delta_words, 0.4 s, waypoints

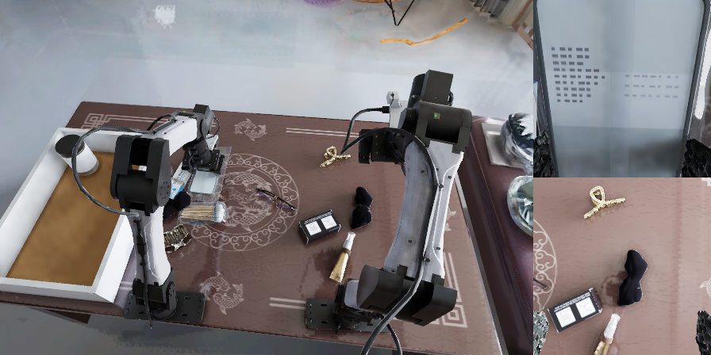R 255 545 427, 4 87 49, 100 0 -7, 94. L -198 827 573, 1 100 8, 99 0 -13, 76. Camera 858, -1 83 55, 100 1 0

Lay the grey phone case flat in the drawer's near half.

R right 0 L left 48 up 106 near 26 tipaway 3 ccw 20 close 11
